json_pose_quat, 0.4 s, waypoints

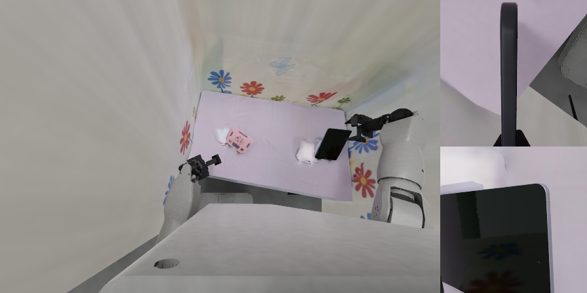R 491 -625 216, 14 30 -94, 98 -17 9, 89. L 295 144 213, 24 -7 -97, -89 -41 -19, 6. Base. Head 0 72. Camera 159 59 970, 30 -1 -95, 1 -100 1
{"right": {"position": [0.491, -0.625, 0.216], "rotation": [0.072, -0.750, -0.640, -0.152], "gripper": 0.089}, "left": {"position": [0.295, 0.144, 0.213], "rotation": [0.035, -0.832, 0.541, -0.120], "gripper": 0.006}, "base": [0.000, 0.000, 0.000], "head": [0.000, 1.254]}

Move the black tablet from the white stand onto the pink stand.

{"right": {"position": [0.495, -0.616, 0.137], "rotation": [0.100, -0.732, -0.661, -0.130], "gripper": 0.090}, "left": {"position": [0.296, 0.144, 0.213], "rotation": [0.035, -0.832, 0.540, -0.120], "gripper": 0.000}}
